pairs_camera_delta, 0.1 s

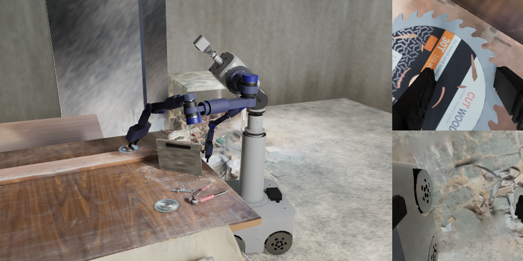R 87 234 2845, -14 94 31, -9 -33 94, 82. L -375 81 2051, -42 72 55, 52 -30 80, 42. Base. Camera 867, 0 -94 -34

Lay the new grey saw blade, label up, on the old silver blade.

R: position x=+0 y=+0 z=+0 | L: position x=-25 y=-27 z=-21 rotation rx=+0.1 ry=-0.7 rz=+0.7 grip=-23 | base forward=+0 left=+0 turn_left=+0.0
